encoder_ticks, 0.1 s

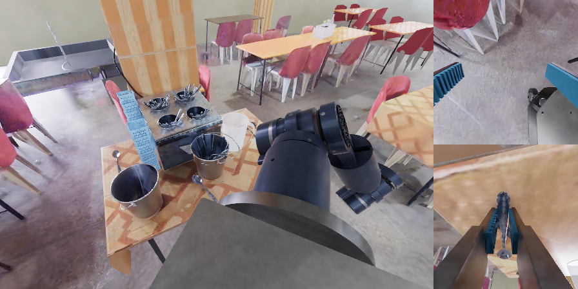R joints 55 -69 143 81 44 -55 -6, 20 -867 17, 24 -28 -93, 76 65 0, 13. L joints -44 -90 115 -142 26 67 -16, 334 420 35, 53 0 -85, 0 -100 0, 92. Torso joints 555. Base. Head -66 42. Camera 104 -71 765, 31 -67 -67, -91 -41 -1
2668,1264,3680,2974,2543,1417,1976,13,1550,1026,3351,434,2347,2811,1863,92,555,0,0,2048,1291,2525

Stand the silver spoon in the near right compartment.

2666,1260,3681,2978,2543,1417,1976,5,1550,1026,3351,434,2347,2811,1863,92,555,0,0,2048,1293,2525
